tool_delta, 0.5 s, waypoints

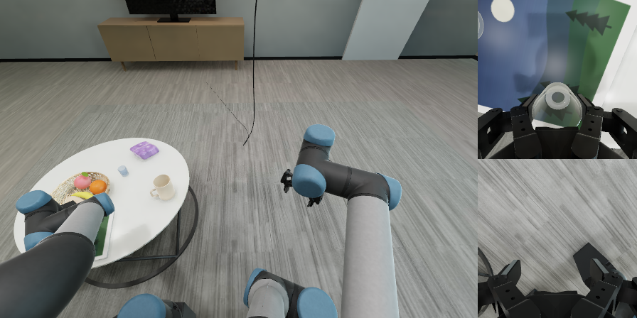R 216 630 419, 1 100 -1, 76 -1 -65, 85. L -622 826 341, 0 100 -1, 85 0 53, 47. Camera 881, 0 72 70, 100 0 0

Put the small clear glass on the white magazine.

R500500500 L500500506500500501529
